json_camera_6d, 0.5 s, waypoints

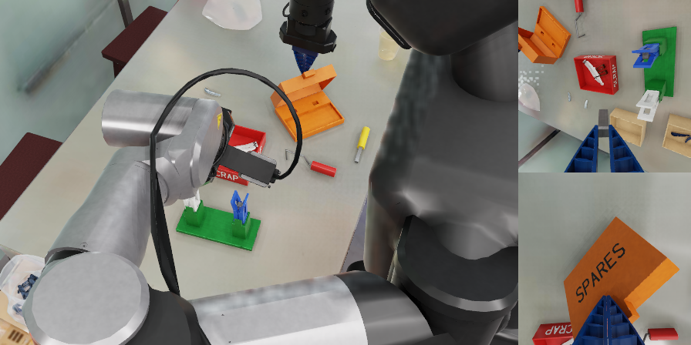R 102 -234 1148, -1 57 82, 92 32 -21, 0. L -73 -33 833, 14 7 99, -36 93 -2, 9. Camera 937, 0 -57 -82
{"right": {"position": [0.102, -0.234, 1.148], "rotation": [0.386, -0.756, 0.528, 0.922, 0.325, -0.209], "gripper": 0.000}, "left": {"position": [-0.073, -0.033, 0.833], "rotation": [0.921, 0.356, -0.156, -0.363, 0.932, -0.019], "gripper": 0.009}}

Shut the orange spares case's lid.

{"right": {"position": [0.133, -0.167, 1.143], "rotation": [0.379, -0.758, 0.531, 0.926, 0.314, -0.211], "gripper": 0.000}, "left": {"position": [-0.111, -0.015, 0.884], "rotation": [0.944, 0.284, -0.168, -0.326, 0.882, -0.339], "gripper": 0.000}}
